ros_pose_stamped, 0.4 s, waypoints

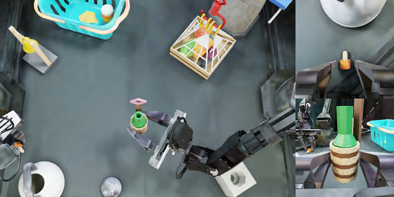R -93 6 144, 49 87 -6, 87 -49 -5, 40. L -130 365 25, -19 -19 -96, -69 72 0, 36. Camera -242 -14 848, 29 0 -96, 0 -100 0
right_pose: {position: {x: -0.0933, y: 0.0058, z: 0.1442}, orientation: {x: -0.637, y: -0.350, z: -0.583, w: 0.362}}
right_gripper: {position: 0.0402}
left_pose: {position: {x: -0.1305, y: 0.3646, z: 0.0248}, orientation: {x: 0.369, y: -0.920, z: 0.051, w: 0.125}}
left_gripper: {position: 0.0357}

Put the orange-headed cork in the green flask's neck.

right_pose: {position: {x: -0.0933, y: 0.0058, z: 0.1442}, orientation: {x: -0.638, y: -0.347, z: -0.585, w: 0.361}}
right_gripper: {position: 0.0000}
left_pose: {position: {x: -0.1278, y: 0.3689, z: 0.0085}, orientation: {x: 0.371, y: -0.919, z: 0.049, w: 0.121}}
left_gripper: {position: 0.0367}
